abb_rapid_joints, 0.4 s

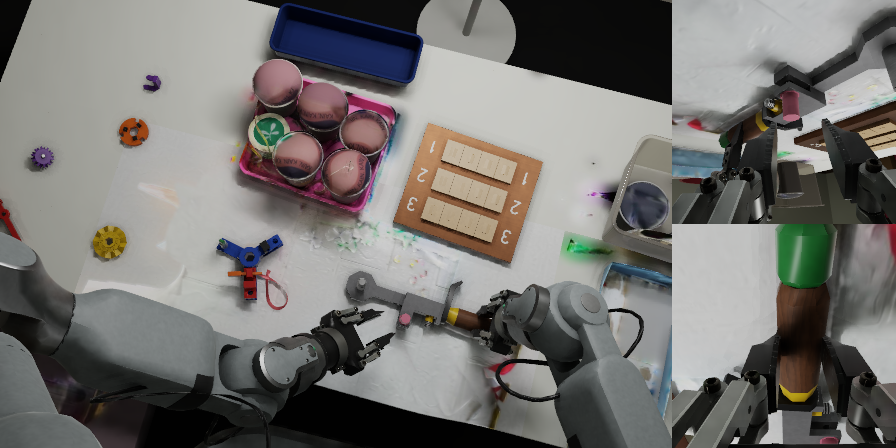R joints -58 61 -5 86 141 27 63, 331 -137 19, 2 26 -97, -100 5 0, 28. L joints 24 -49 83 -100 123 -2 34, 286 5 75, 47 -52 -71, 74 67 1, 29. Camera 142 42 1317, 22 6 -97, 26 -97 0
T_ROB_R: MoveAbsJ [-57.6,61.3,-5.2,86.2,140.6,26.7,62.8], vmax, fine, tool0;
T_ROB_R: g_MoveTo 27.7;
T_ROB_L: MoveAbsJ [23.8,-49.3,83.1,-100.3,123.4,-1.5,34.3], vmax, fine, tool0;
T_ROB_L: g_MoveTo 29.2;

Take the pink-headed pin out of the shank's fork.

T_ROB_R: g_MoveTo 0.0;
T_ROB_L: MoveAbsJ [24.2,-50.6,83.1,-98.5,123.9,-0.5,33.8], vmax, fine, tool0;
T_ROB_L: g_MoveTo 30.4;
